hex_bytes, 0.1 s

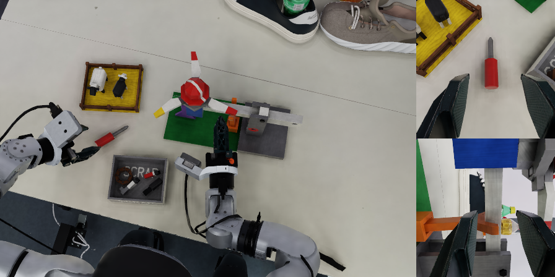R 25 838 285, -2 -1 100, 0 -100 -1, 35. L -248 879 267, 59 69 42, 58 -1 -81, 48. Camera 947, 0 96 29, 100 0 0

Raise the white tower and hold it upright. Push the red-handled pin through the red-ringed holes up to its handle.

8008008008008008009047E17FD8038057F87F66B3
